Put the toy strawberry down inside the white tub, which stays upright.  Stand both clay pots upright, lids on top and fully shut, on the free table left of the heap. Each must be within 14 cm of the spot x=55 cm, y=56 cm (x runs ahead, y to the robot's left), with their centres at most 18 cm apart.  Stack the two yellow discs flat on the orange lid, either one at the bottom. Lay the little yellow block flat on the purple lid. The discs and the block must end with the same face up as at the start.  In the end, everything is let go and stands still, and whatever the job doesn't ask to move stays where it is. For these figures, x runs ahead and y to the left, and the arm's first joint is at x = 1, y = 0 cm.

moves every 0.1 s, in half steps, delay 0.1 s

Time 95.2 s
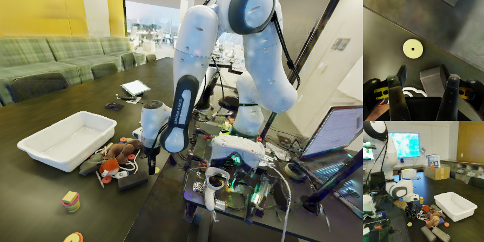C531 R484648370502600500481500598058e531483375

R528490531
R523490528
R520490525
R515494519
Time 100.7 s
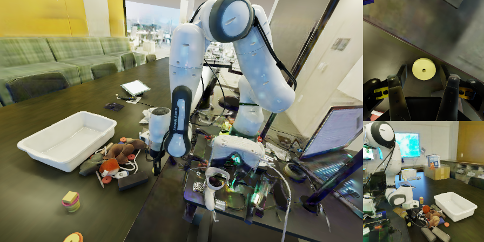C531 R488658376500600500480500598058e523490380

R501496502500502500460
R501496502500502500460
R503496500500502500460
R503498500500502500462
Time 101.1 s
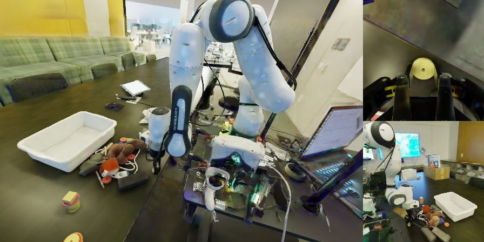C531 R488657376500600499480500598038e523490380

R504498502500502500462
R504482502500502500462
R503464500
R493442482
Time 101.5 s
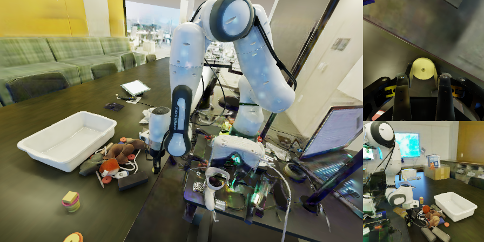C531 R488657376499600499480500598038e524489380

R485426466
R476428445
R467436429
R464446418
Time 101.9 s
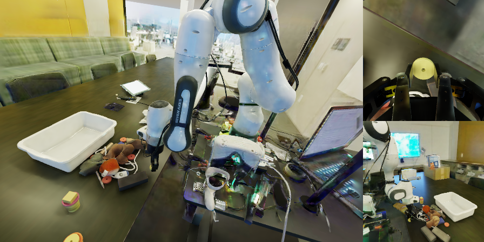C531 R485648372498600499479501598038e530483378

R471468439
R465478438
R458484436
R457488442
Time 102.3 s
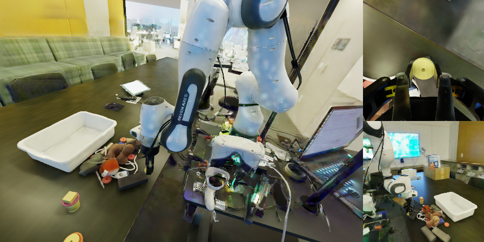C531 R480641362498600498479501598038e536479372

R454490434
R453492433
R450494430
R449496428
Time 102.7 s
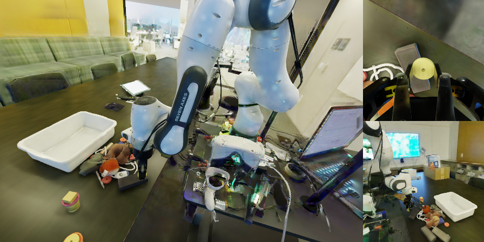C531 R475638353498600497480502598038e538479368

R446500428
R445506426505500496490
R443508428505500496490
R443510428507502496490
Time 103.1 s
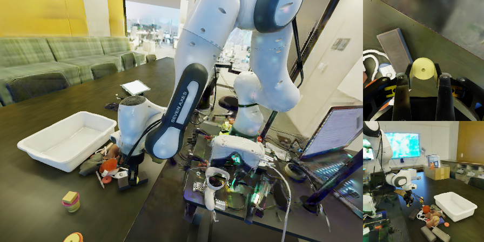C531 R469635342498600496480503598038e538480365

R442510426507502496490
R444510425507502496490
R442512423506500498490
R441512424506500498490
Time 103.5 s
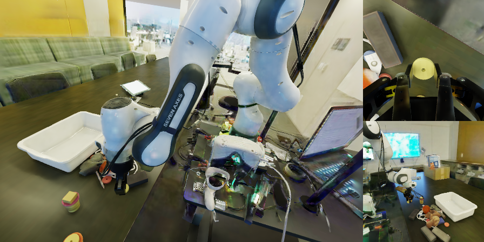C531 R462633331499600496480504598038e537483361

R442512426509502498490
R442514423509502498490
R442514423509502498490
R443516420509500498490
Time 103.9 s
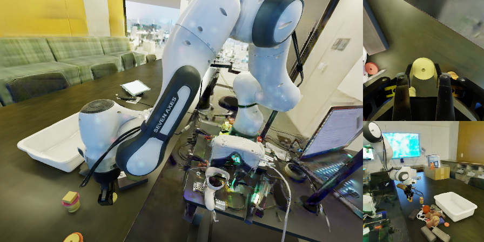C531 R455631320499600496480504598038e536487357

R442518423509500498490
R441520422509500498490
R443522420509500498490
R443524420509500498490
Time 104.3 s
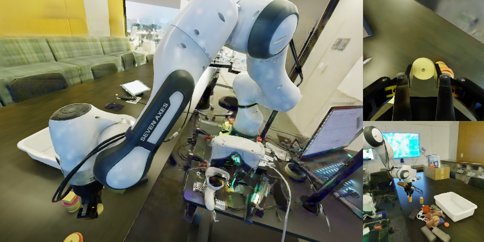C531 R448629310499600496480504598038e533493353

R445530424510500500490
R450534430508502501490
R458536439508502501490
R469544453507500499490
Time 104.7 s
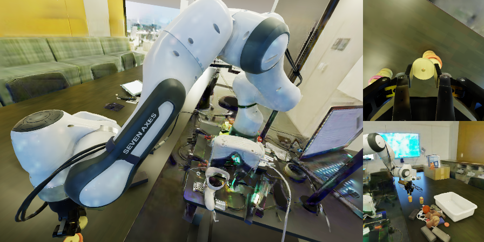C531 R442629300499600496480504598038e531500350

R476548465509500498490
R483550473509500498490
R489544480509500498490
R493542485507500499490
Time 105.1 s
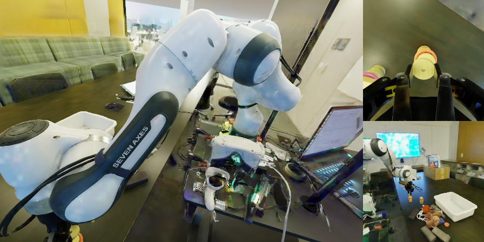C531 R439633296500600496480504598038e529506347

R495540488507500499490
R497540490507502499490
R498536491507502499490
R498534491507502499490
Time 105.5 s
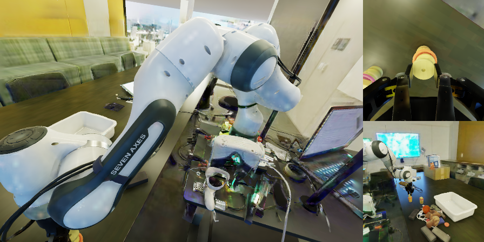C531 R438636295500600497480503598038e528509347

R498534491507500499490
R498530491506500501490
R498528491506500501490
R498526491
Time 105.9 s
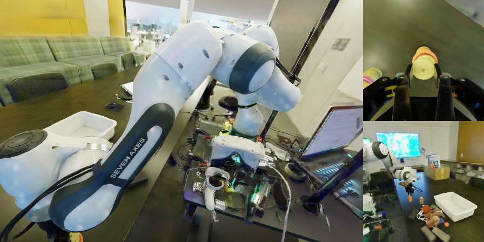C531 R438637295500600497481503598038e527510346

R497524490
R497524490
R497524490
R498522491
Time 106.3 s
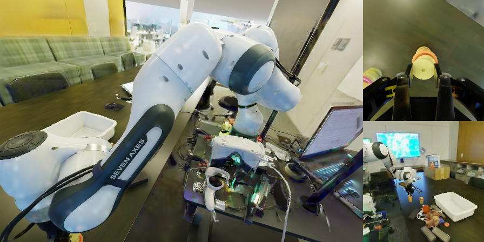C531 R438638295500600497481503598038e527511346

R501516494
R502506496
hold
hold
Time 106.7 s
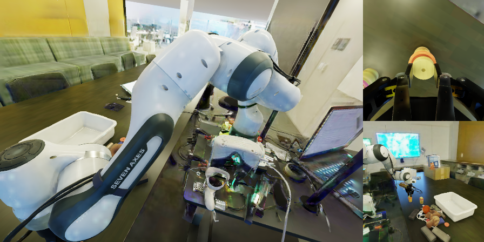C531 R438640294499600499480501598038e527514345

R501498504
R501498504
R503498503
hold
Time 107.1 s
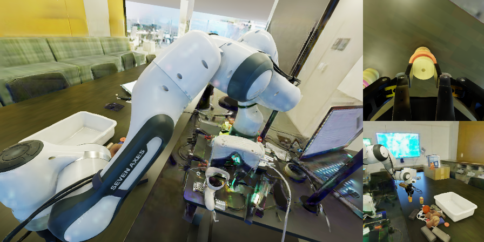C531 R438640294499600499481501598038e527514345

hold
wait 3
R503498500500500500520
R503498500500500500520
R503498500500500500520
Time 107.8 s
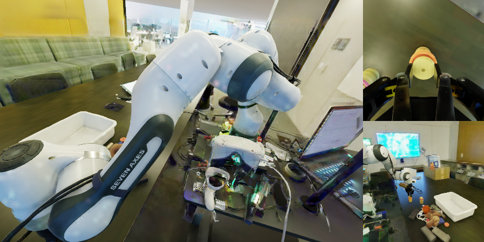C531 R438640294499600499481501598041e527514345

R501498502500500500513
hold
hold
R501482502
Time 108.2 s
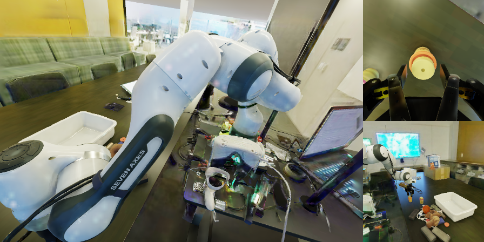C531 R438640294499600499481501598058e527514345

R501466502
R503438503
R507414505
R519390513
R531376519
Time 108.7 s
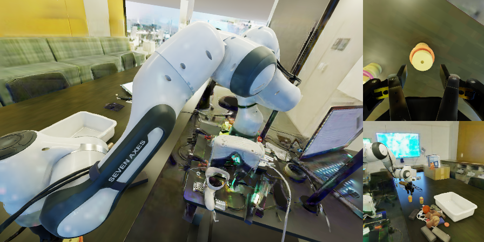C531 R437633293499600499480501598058e528510346

R542382525
R548394530
R548420530
R544440529
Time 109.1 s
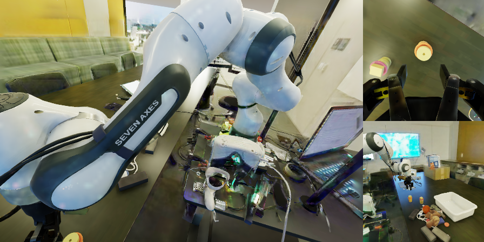C531 R439616295499600499480501598058e533498348

R533466522
R523482515
R516494510
R511498507
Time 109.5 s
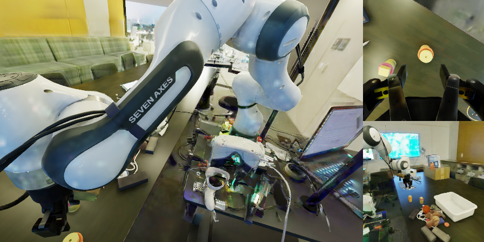C531 R443610297500600499481501598058e537492351

R507498505
R503496503
R501494502
R500494500
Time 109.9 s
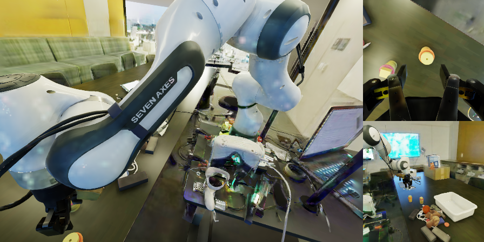C531 R444611298500600500481500598058e537491351

hold
hold
hold
R497504500
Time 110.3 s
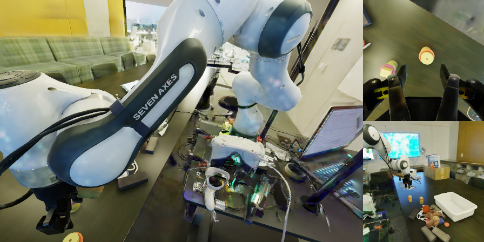C531 R445610298500600500481500598058e537490351

R497502500
R496502498
R496502498
hold
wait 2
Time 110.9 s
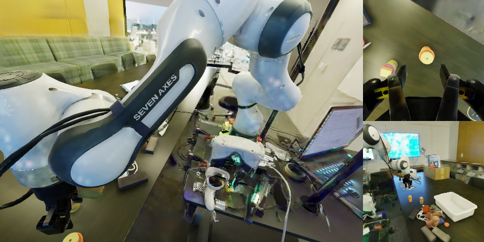C531 R444610298500600499481501598058e537490351

hold
hold
hold
hold
